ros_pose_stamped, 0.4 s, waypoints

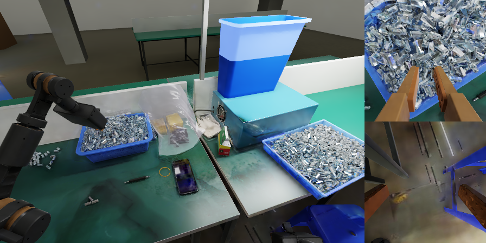R 512 -420 -257, 52 -1 -85, -2 -100 0, 72. L 765 326 160, 42 -11 -90, -32 -95 -4, 15. Base. Camera 224 -1 590, 80 -1 -60, -3 -100 -2
right_pose: {position: {x: 0.5122, y: -0.4196, z: -0.2573}, orientation: {x: 0.962, y: -0.012, z: 0.272, w: 0.002}}
right_gripper: {position: 0.0720}
left_pose: {position: {x: 0.7650, y: 0.3260, z: 0.1596}, orientation: {x: 0.961, y: -0.164, z: 0.220, w: 0.019}}
left_gripper: {position: 0.0150}
base: {forward: 0.0000, left: 0.0000, turn_left: 0.000}

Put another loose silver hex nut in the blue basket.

right_pose: {position: {x: 0.5121, y: -0.4195, z: -0.2574}, orientation: {x: 0.962, y: -0.013, z: 0.272, w: 0.002}}
left_pose: {position: {x: 0.7192, y: 0.3290, z: 0.1880}, orientation: {x: 0.946, y: -0.235, z: 0.224, w: 0.000}}
left_gripper: {position: 0.0137}
base: {forward: -0.0001, left: 0.0000, turn_left: 0.000}
